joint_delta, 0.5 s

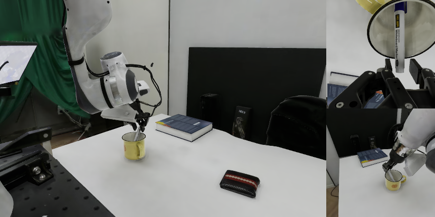R joints 46 66 -13 -101 -8 193 31, 570 384 108, 42 16 -89, -37 93 -1, 34. Camera 46 -265 441, 69 67 -28, 69 -72 0

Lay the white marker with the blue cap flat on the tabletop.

R498504502505501499500485
